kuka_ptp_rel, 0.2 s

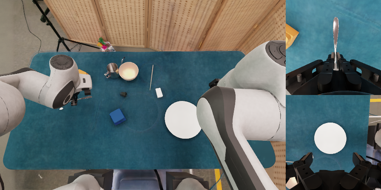R joints -1 -41 0 -152 0 112 45, 335 -256 325, 2 0 -100, -100 1 -2, 85. L joints 22 2 -15 -148 28 145 13, 427 336 114, -5 25 -97, -96 -26 -2, 5. Camera 162 -20 871, 36 1 -93, 3 -100 0

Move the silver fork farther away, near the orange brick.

L: PTP_REL {A1 0.45, A2 4.64, A3 1.42, A4 4.00, A5 2.18, A6 0.53, A7 -0.01}
L: GRIP(0.0)
